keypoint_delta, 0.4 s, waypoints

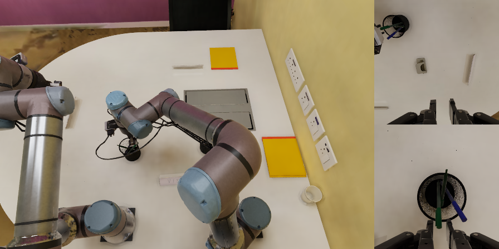R -266 933 495, 0 100 0, -22 0 98, 21. L -498 627 542, -1 88 48, -100 0 -1, 21. Camera 1080, -2 85 53, 100 2 0

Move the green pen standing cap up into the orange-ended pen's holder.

R500533499501500496499501505 L500500500496500500505500500
